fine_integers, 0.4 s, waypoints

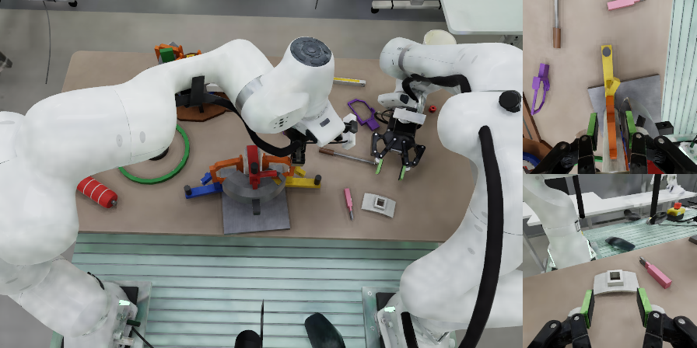R 333 -339 58, -92 28 -26, 29 96 -2, 52. L 318 -82 177, -1 -1 -100, -100 3 1, 38. Camera -150 0 1036, 44 0 -90, 2 -100 1
33338,-33935,5789,-2837,-18164,-1945,5176,31783,-8172,17723,21775,-22445,8,3779

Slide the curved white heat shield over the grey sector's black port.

33355,-33881,4344,-2707,-18191,-1948,5209,31817,-8196,17683,21860,-22414,89,3778
